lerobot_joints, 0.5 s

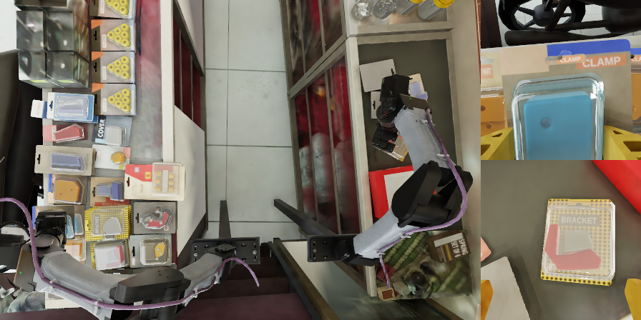R joints -11 127 87 -54 38 108, 361 -356 75, -18 -59 -79, -90 43 -11, 93. L joints 77 113 89 -44 1 -9, 105 628 160, 9 36 -93, 99 -8 7, 54. Camera 273 188 974, 1 -6 -100, -1 -100 6
{"right_j1.pos": -11.4, "right_j2.pos": 127.0, "right_j3.pos": 86.9, "right_j4.pos": -54.4, "right_j5.pos": 37.8, "right_j6.pos": 108.0, "right_grip.pos": 100, "left_j1.pos": 76.7, "left_j2.pos": 112.8, "left_j3.pos": 89.4, "left_j4.pos": -44.5, "left_j5.pos": 0.6, "left_j6.pos": -9.4, "left_grip.pos": 58}

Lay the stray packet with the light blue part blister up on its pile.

{"right_j1.pos": -12.1, "right_j2.pos": 127.8, "right_j3.pos": 87.0, "right_j4.pos": -57.4, "right_j5.pos": 42.6, "right_j6.pos": 110.3, "right_grip.pos": 100, "left_j1.pos": 77.1, "left_j2.pos": 113.6, "left_j3.pos": 88.7, "left_j4.pos": -41.5, "left_j5.pos": -1.6, "left_j6.pos": -7.4, "left_grip.pos": 32}
